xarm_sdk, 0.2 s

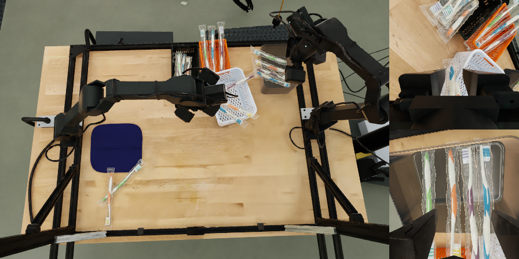R 207 -341 145, 16 9 -98, -98 14 -14, 49. L 107 -24 129, 46 -17 -87, 67 -57 47, 27. Camera -270 3 1027, 26 -1 -96, -3 -100 0
right.set_servo_cartesian([207.0, -340.8, 145.2, -171.8, 6.3, -97.5])
right.set_gripper_position(526)
left.set_servo_cartesian([106.5, -23.6, 128.8, 151.7, -8.3, 54.2])
left.set_gripper_position(284)

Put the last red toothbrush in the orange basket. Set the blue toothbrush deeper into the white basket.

right.set_servo_cartesian([198.0, -328.9, 161.9, -171.6, 5.7, -92.5])
right.set_gripper_position(536)
left.set_servo_cartesian([89.4, -10.6, 141.4, 152.4, -8.6, 53.0])
left.set_gripper_position(281)
